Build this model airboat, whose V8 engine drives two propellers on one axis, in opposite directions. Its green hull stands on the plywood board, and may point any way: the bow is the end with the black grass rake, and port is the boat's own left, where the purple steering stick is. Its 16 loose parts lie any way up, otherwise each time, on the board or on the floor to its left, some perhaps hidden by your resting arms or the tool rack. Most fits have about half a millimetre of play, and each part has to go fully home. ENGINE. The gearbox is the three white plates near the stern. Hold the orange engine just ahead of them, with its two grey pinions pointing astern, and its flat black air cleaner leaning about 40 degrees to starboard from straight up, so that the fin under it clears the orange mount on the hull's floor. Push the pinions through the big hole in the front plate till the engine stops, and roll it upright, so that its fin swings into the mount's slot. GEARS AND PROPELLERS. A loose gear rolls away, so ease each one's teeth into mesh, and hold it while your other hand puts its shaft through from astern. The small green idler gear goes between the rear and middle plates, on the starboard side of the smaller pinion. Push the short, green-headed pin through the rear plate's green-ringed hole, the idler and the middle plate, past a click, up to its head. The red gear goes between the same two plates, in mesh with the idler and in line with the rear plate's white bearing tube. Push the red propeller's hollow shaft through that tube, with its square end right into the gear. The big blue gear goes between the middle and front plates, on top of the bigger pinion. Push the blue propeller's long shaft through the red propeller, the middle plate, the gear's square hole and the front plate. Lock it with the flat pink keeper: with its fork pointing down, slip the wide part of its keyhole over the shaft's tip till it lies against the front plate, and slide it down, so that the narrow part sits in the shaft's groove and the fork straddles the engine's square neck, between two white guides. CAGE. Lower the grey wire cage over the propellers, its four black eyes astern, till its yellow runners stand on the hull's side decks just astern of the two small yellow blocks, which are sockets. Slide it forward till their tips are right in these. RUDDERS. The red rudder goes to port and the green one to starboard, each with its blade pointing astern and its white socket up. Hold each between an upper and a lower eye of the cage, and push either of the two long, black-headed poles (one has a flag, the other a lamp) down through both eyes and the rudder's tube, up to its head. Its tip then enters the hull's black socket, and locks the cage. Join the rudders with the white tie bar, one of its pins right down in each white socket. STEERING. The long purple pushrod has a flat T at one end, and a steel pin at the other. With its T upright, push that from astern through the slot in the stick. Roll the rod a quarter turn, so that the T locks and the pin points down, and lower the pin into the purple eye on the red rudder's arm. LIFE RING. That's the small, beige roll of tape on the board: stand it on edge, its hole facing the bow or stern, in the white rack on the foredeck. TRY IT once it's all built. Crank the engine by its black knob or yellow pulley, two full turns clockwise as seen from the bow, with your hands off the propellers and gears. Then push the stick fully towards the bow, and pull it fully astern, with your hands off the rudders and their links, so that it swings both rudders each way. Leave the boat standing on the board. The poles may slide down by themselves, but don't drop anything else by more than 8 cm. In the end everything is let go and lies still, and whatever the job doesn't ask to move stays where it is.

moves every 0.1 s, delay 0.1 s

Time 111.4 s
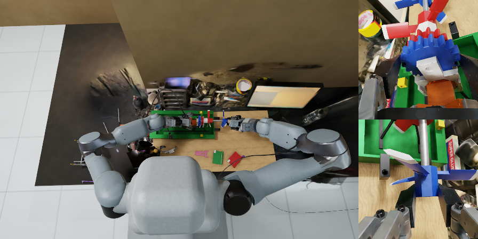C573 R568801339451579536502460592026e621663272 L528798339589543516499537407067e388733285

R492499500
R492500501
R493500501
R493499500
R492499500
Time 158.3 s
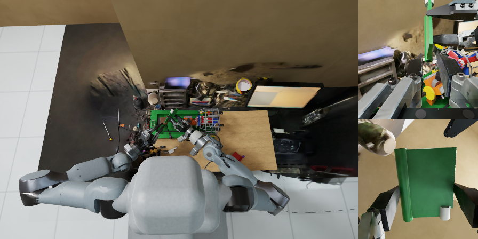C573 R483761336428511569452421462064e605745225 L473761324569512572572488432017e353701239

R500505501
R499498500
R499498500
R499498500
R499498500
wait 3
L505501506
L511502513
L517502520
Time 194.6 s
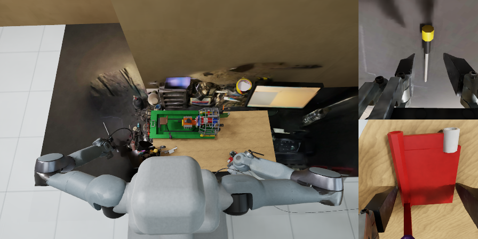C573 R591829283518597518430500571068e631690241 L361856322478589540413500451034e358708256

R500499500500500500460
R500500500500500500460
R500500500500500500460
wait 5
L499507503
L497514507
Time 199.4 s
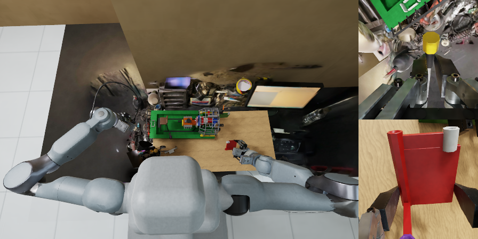C573 R581813303471581551520452586064e630671236 L426774331517596524451529418010e353690249

R497499513505517517490 L565466501497489484490
R499500511504515514490 L566469501497488484490
R498499508503511510490 L566472501497488484490
R498500506503508508490 L567473501498489483490
R498499506503507508490 L567474499497488483490
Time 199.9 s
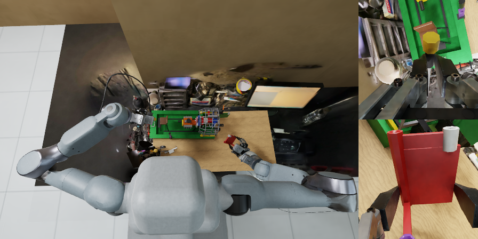C573 R579811310467566567554455571064e631677238 L461757330539589523481533407010e357694263

R499500505502507507490 L567474498496488483490e510434537
R500499506502507506490 L562475501497486486490e517427540
R498499507502507507490 L563475503497485486490e523451541
R498499507503507507490 L566477501497486485490e528480544
R498499506503507507490 L566481499497489486490
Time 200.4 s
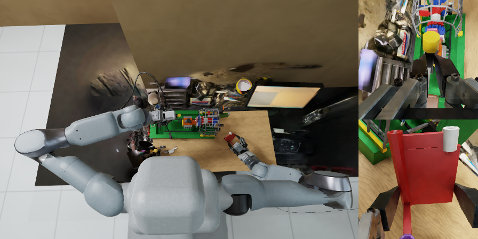C573 R577810314468559575568460561064e631682240 L496744330559575529513527405010e366678281

R497499508503511510490 L568485498496490486490
R496498511504514514490 L571487499497490486490
R493497513506517518490 L571491500497491487490
R495497516507519519490 L571495499497491487490e560511545
R493498515506519519490 L571497501497491488490e565511540
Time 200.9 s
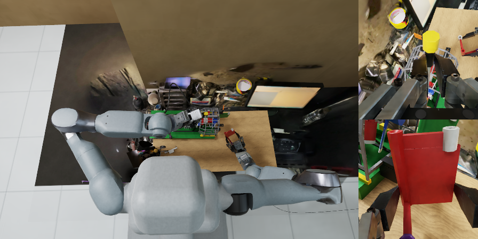C573 R575807320476544587590475537064e630693242 L532736329570561537537514408010e389686305

R494497515506518518490e494534495 L569501501497492489490
R494496514506515516490e494531492 L561511503497492489490
R497497513505514514490 L552521503497492491490
R498498512504513511490 L525532504498495496490
R498498511504512511490 L504537504
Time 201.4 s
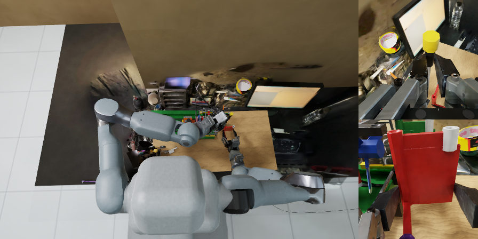C573 R572806328492530595600502508064e627709239 L563740329575549545550502414010e418698317

R500502507503508507490 L494532505e494525493
R503505503502504503490 L495524502e495524493
R503504502 L498512501
R502501501 L499504501
hold
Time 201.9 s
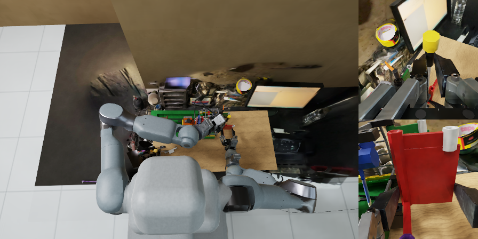C573 R571807330498526597599510499064e624718231 L562752330574550545551501414010e418707315

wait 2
R498500501
R495501501
R495501501
R495502502501500499490e494510486
R494502502501500497490e492513483
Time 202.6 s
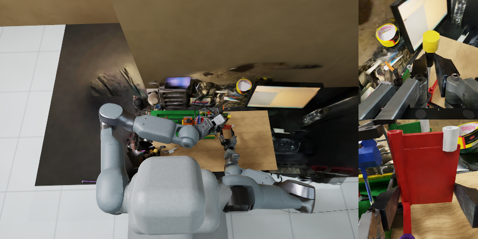C573 R570807330499526597599510499064e623719230 L562752330574549545551501414010e418707315

R498503499
R497500500500500497490
R496499501500500494490
R494498500500500495490e494508488
R496499500e495505488
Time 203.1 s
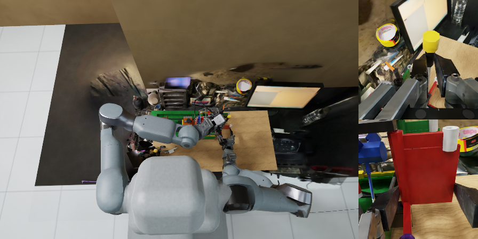C573 R568808331501525597600503499064e621723225 L562752330574549545551501414010e418707315

hold
hold
hold
hold
R498499500 L500503500
R497499499 L500506499499499499490
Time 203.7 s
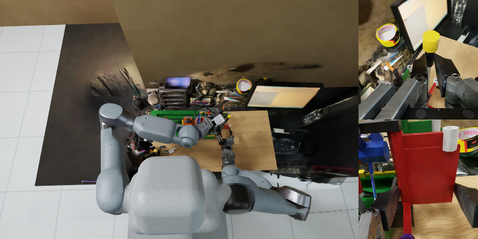C573 R567808330501526597600502498064e620724222 L562752330574549545551501414010e418707315

R498499499 L500505499
Re496504491 L500506500
Re495504489 L500506501
L500506500
L500505499e499510496
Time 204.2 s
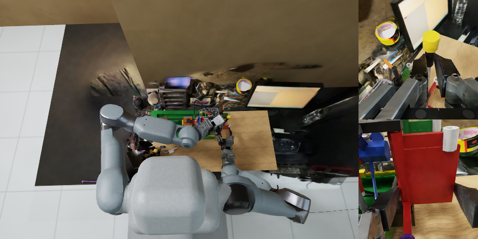C573 R567808330501526597600502498064e619725220 L562755330574549546552500415010e418709315

L500506500e499512496
Re495504489 L500505500
Re494505487 L500504500
L501505499
L500505499
